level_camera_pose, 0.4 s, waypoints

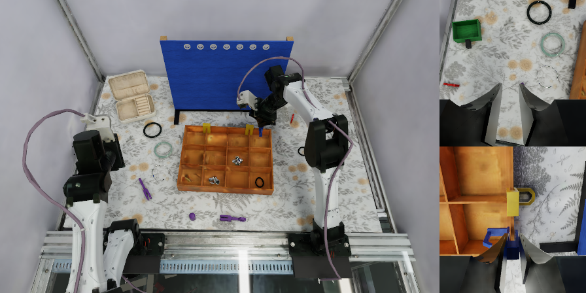R 158 892 614, -48 88 3, 6 -1 100, 14. L -319 752 403, -14 58 80, 99 2 16, 23. Camera 981, 0 87 50, 100 0 0
R540723404452588503506499600014 L420688351486558580599502516023

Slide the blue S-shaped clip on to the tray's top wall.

R539728403452588502505500600000 L420688351486559580599502516023
